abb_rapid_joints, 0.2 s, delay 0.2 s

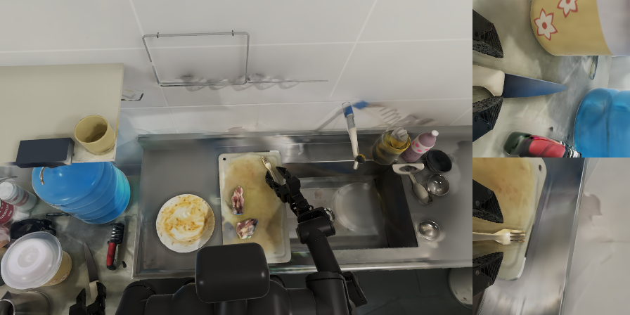R joints 0 -22 14 -86 -18 9 10, 542 -198 161, 85 35 -40, 38 -92 0, 41. L joints 39 19 20 -57 40 -27 -18, 110 594 27, 75 35 -56, 42 -91 0, 52. Camera 35 -14 1513, 39 -2 -92, -5 -100 0
T_ROB_R: MoveAbsJ [0.1,-22.4,14.2,-86.1,-17.8,9.1,10.4], vmax, fine, tool0;
T_ROB_R: g_MoveTo 40.5;
T_ROB_L: MoveAbsJ [38.5,19.2,19.7,-57.3,39.6,-27.1,-18.0], vmax, fine, tool0;
T_ROB_L: g_MoveTo 52.4;

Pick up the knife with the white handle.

T_ROB_R: MoveAbsJ [-0.3,-21.9,14.4,-84.3,-17.5,8.0,10.5], vmax, fine, tool0;
T_ROB_R: g_MoveTo 40.6;
T_ROB_L: MoveAbsJ [34.5,18.9,17.2,-50.0,40.7,-32.2,-19.1], vmax, fine, tool0;
T_ROB_L: g_MoveTo 52.0;
